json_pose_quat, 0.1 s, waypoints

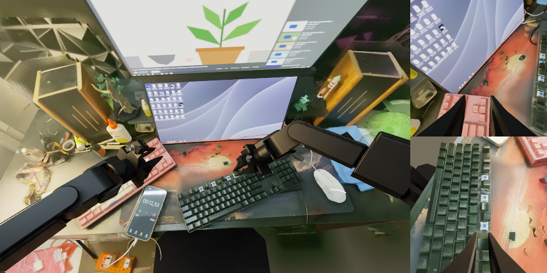R 423 -80 83, -19 63 -75, 92 38 9, 14. L 450 172 166, 66 -54 -51, -71 -67 -20, 31. Base. Camera 218 24 655, 51 0 -86, -1 -100 -1
{"right": {"position": [0.423, -0.080, 0.083], "rotation": [0.270, -0.506, -0.787, -0.229], "gripper": 0.014}, "left": {"position": [0.450, 0.172, 0.166], "rotation": [0.109, 0.778, -0.388, 0.482], "gripper": 0.031}, "base": [0.000, 0.000, 0.000]}

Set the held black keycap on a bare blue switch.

{"right": {"position": [0.426, -0.075, 0.063], "rotation": [0.273, -0.506, -0.786, -0.227], "gripper": 0.012}, "left": {"position": [0.457, 0.194, 0.161], "rotation": [0.114, 0.838, -0.353, 0.400], "gripper": 0.033}}
